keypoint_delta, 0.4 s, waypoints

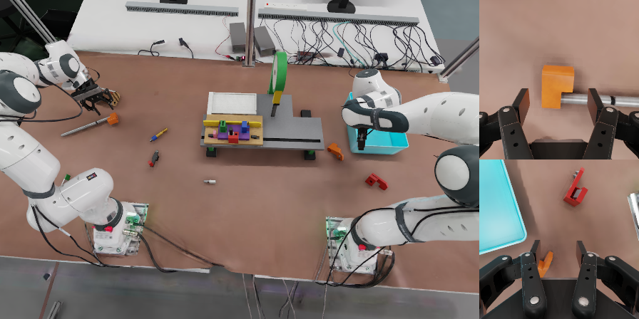R 543 937 494, 30 90 -31, -34 -20 -92, 48. L -683 1027 730, 18 94 -29, -88 2 -47, 65. Camera 1113, 1 91 41, 100 -1 0

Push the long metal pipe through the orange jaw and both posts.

R432587563529481471484507507 L505523495497501509492501497
